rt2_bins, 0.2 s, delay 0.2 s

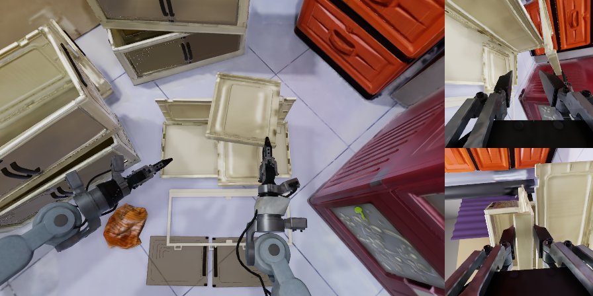R 555 -136 295, 99 8 -9, -9 0 -100, 24. L 475 139 279, 63 -67 -39, 5 -47 88, 39. Camera 323 -36 1016, 27 3 -96, 9 -100 0

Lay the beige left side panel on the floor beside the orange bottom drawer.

0 162 114 129 128 127 112 255 127 124 134 163 126 117 154
